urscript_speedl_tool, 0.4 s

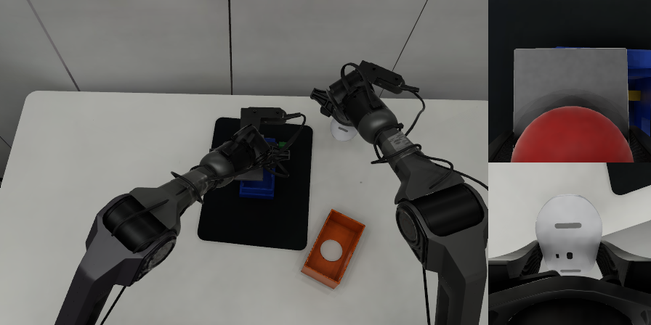R 225 815 505, 22 91 36, -86 1 51, 58. L 12 884 443, 1 92 39, 100 0 -2, 62. Camera 952, 0 90 44, 100 0 0

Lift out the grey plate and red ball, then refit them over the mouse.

speedl(in_tool([0.053, 0.053, -0.010, -0.04, 0.08, -0.13]), a=5) # right
rq_move(139) # right
speedl(in_tool([0.101, -0.187, 0.043, 0.18, 0.00, -0.35]), a=5) # left
rq_move(134) # left
